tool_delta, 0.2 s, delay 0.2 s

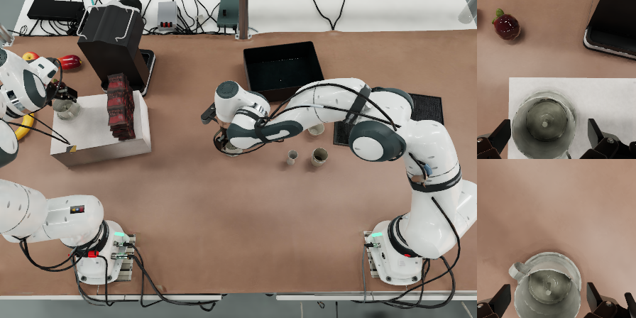R -44 1138 577, -1 100 2, 63 -1 78, 89. L -679 1003 676, -2 97 26, 99 -1 14, 90. Camera 1187, -1 92 40, 100 1 0

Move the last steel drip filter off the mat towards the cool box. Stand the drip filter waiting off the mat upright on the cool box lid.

R479525443501497505501 L492536429499498506501
